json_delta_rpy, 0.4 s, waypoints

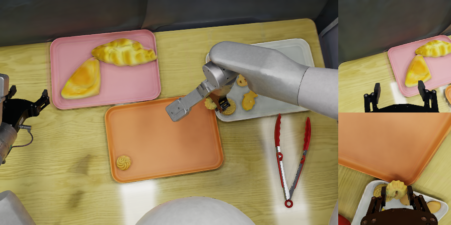R 414 -142 54, 0 0 -100, 90 44 0, 40. L 461 312 183, 78 -24 -58, -28 -96 1, 71. Camera 113 25 1140, 25 -4 -97, -15 -99 0

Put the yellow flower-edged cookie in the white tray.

{"right": {"position": {"x": 27.9, "y": -104.2, "z": -8.0}, "rotation": {"roll": -0.4, "pitch": -0.1, "yaw": -0.5}, "grip": 0.26}}
